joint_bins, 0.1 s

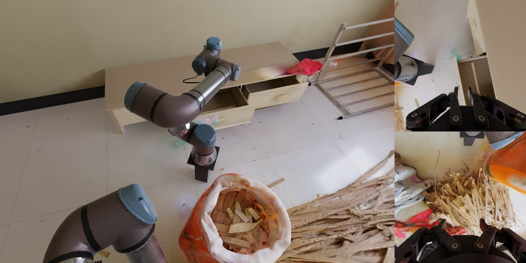R joints 45 -126 110 -95 -69 -42, 381 -444 731, 49 1 -87, -3 100 -1, 88. L joints 166 -117 126 -101 -87 56, -70 720 534, -4 5 -100, -36 93 6, 29. Camera 139 -183 1349, -18 56 -81, 95 30 0

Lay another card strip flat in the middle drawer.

128 128 128 128 128 128 255 122 133 128 122 128 121 84
